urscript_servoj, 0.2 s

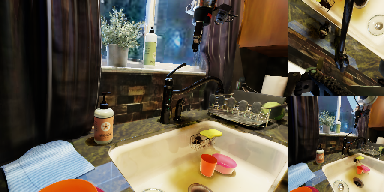R joints 10 0 -6 -97 2 101 -35, 579 56 596, 7 5 -100, -62 78 0, 88. Camera 107 596 509, 84 -51 -20, -51 -86 7
servoj([0.1781, -0.0059, -0.0984, -1.6843, 0.0412, 1.7572, -0.6143])
rq_move(0)

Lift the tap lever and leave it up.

servoj([0.1727, -0.0164, -0.1040, -1.7180, 0.0406, 1.7667, -0.6598])
